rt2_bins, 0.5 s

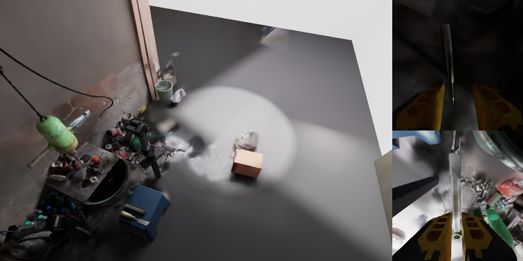R 151 -305 -41, -5 -3 -100, 94 33 -6, 11. L 105 474 -304, 26 13 -96, 76 -65 11, 43. Camera -842 3 1418, 43 -46 -78, -74 -68 0

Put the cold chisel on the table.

0 106 174 148 129 127 190 255 129 127 128 128 127 128 140
